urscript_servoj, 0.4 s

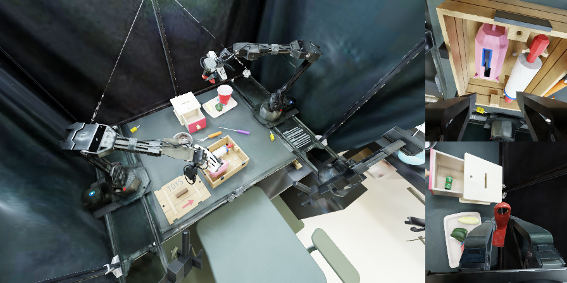R joints -35 -17 19 -4 44 -44, 245 -132 275, 43 52 -74, 85 4 53, 22. L joints -28 3 20 25 41 121, -154 38 138, 4 -53 -85, 97 23 -10, 51. Camera -434 216 837, 45 -26 -85, -50 -87 0
servoj([-0.6069, -0.2921, 0.3352, -0.0724, 0.7752, -0.7620]) # right
rq_move(165) # right
servoj([-0.4804, 0.0577, 0.3418, 0.4422, 0.7150, 2.1202]) # left
rq_move(46) # left

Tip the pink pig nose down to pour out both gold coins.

servoj([-0.5539, -0.3719, 0.4617, -0.1119, 0.6211, -0.8381]) # right
rq_move(254) # right
servoj([-0.5447, 0.0844, 0.3837, 0.4868, 0.6954, 2.1840]) # left
rq_move(44) # left
